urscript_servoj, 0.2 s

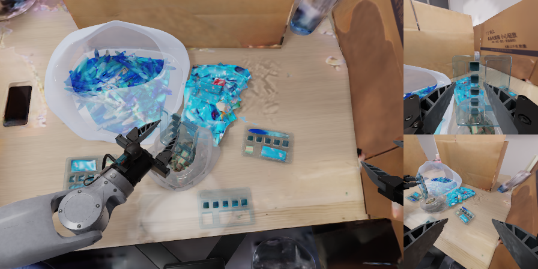R joints 13 57 -8 -129 53 31 50, 251 -394 330, 74 31 -59, 40 -92 2, 82. L joints 33 -26 15 -126 -52 -17 31, 390 20 231, 75 -64 -15, -65 -76 -2, 54. Camera 94 -31 848, 41 -4 -91, -10 -99 0
servoj([0.2321, 0.9894, -0.1436, -2.2506, 0.9252, 0.5477, 0.8787]) # right
rq_move(1) # right
servoj([0.5835, -0.4621, 0.2651, -2.1904, -0.9112, -0.2986, 0.5488]) # left
rq_move(89) # left

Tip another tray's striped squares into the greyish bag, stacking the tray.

servoj([0.4894, -0.4373, 0.2390, -2.2662, -1.0368, -0.1056, 0.4605]) # left
rq_move(103) # left
